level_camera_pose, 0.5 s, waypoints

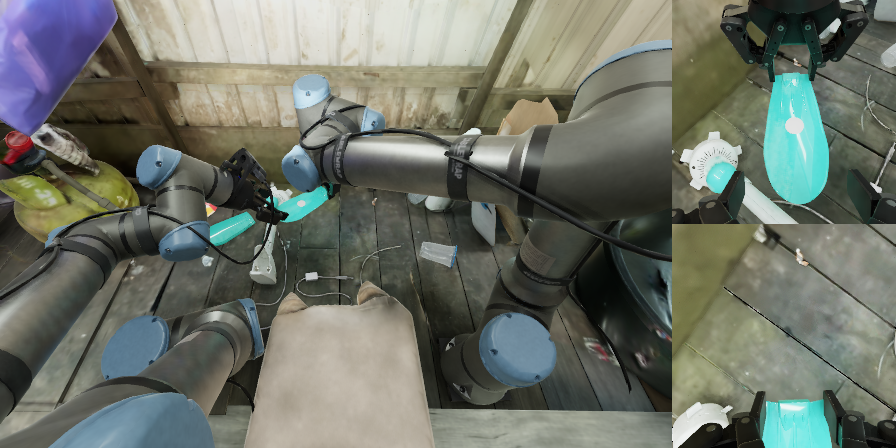R -23 601 562, 10 99 7, 59 0 -81, 52. L -145 571 475, 52 77 38, 59 0 -81, 87. Camera 765, 1 81 59, 100 -1 0
R494650391510599507559500419052 L464643369552577538559500419087

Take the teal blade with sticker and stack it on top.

R494650391509599507559500419039 L473652375551576540560501420060
